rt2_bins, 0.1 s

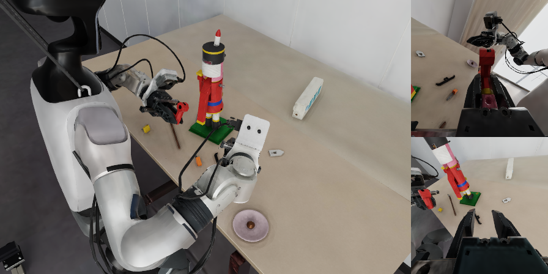R 265 -190 148, 59 69 -42, 67 -71 -24, 32. L 193 -34 141, 10 -99 -7, -87 -12 48, 15. Camera -66 -547 624, 40 61 -69, 83 -56 0

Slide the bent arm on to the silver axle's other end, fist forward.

0 128 128 128 128 128 128 153 127 133 127 120 137 119 255
